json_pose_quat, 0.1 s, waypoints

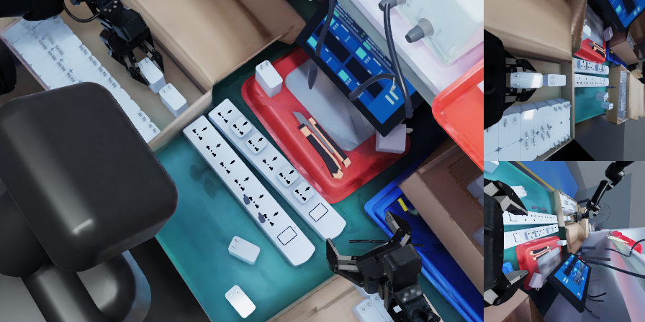R 389 -153 168, 17 91 -38, 98 -19 0, 107. L 264 334 61, 7 -66 -75, -99 -11 0, 31. Camera 128 -190 1200, 15 22 -96, 82 -57 0
{"right": {"position": [0.389, -0.153, 0.168], "rotation": [0.357, -0.640, -0.527, -0.430], "gripper": 0.107}, "left": {"position": [0.264, 0.334, 0.061], "rotation": [0.235, 0.695, -0.626, 0.263], "gripper": 0.031}}

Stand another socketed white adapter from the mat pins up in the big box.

{"right": {"position": [0.389, -0.154, 0.168], "rotation": [0.355, -0.643, -0.526, -0.429]}, "left": {"position": [0.264, 0.334, 0.053], "rotation": [0.234, 0.696, -0.627, 0.262], "gripper": 0.044}}
